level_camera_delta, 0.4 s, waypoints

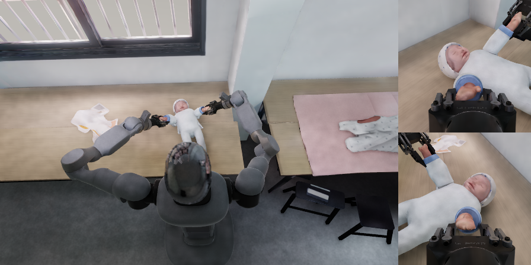R 8 1265 815, -72 67 15, 20 0 98, 46. L -243 1254 742, 51 67 54, 72 0 -69, 52. Camera 1406, -2 89 45, 100 2 0

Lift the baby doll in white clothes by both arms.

R470485506500497501494 L521488513500496499494
